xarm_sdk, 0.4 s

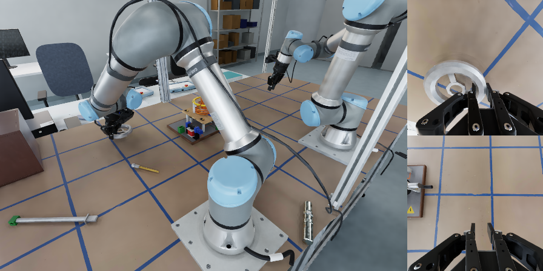R 440 -426 157, 26 1 -97, 3 -100 0, 29. L 707 474 46, 21 15 -97, -55 83 0, 24. Camera -235 641 579, 66 -52 -54, -63 -78 -1
right.set_servo_cartesian([439.7, -425.5, 157.5, 180.0, -14.8, 1.5])
right.set_gripper_position(280)
left.set_servo_cartesian([706.8, 474.4, 46.0, 179.8, 14.9, -146.4])
left.set_gripper_position(236)

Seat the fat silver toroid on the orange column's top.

right.set_servo_cartesian([439.7, -425.4, 157.3, 180.1, -14.8, 1.5])
right.set_gripper_position(276)
left.set_servo_cartesian([707.0, 474.4, 50.1, 179.9, 15.1, -146.4])
left.set_gripper_position(0)
